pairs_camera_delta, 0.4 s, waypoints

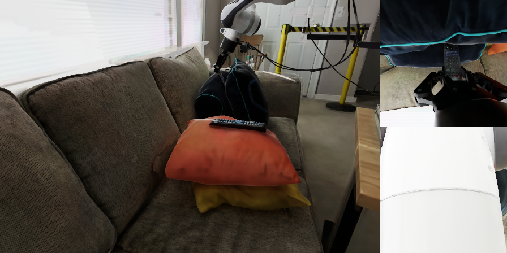R 146 -307 1237, -36 79 50, -33 39 -86, 50. Camera 571, 0 -91 -41

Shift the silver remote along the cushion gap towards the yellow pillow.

position x=-13 y=-36 z=-10 rotation rx=+0.3 ry=-0.1 rz=+0.0 grip=-41
